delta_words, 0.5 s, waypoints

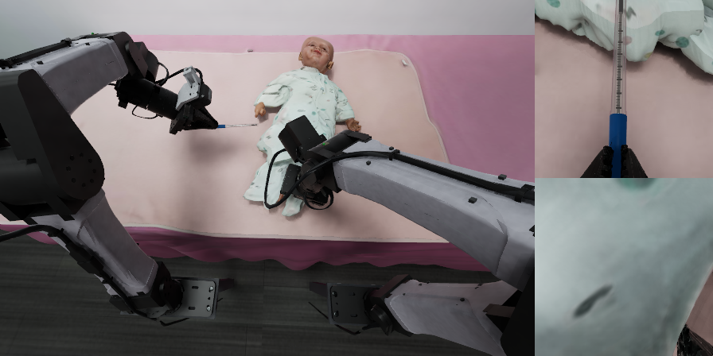R 75 516 192, -9 98 15, 95 13 -28, 56. L -143 428 340, 74 67 2, 4 -1 -100, 7. Camera 561, -1 91 41, 100 1 0

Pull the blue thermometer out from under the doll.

R right 5 down 16 away 19 tipaway 6 cw 4 tipright 3 open 25 L right 0 tipaway 0 close 7
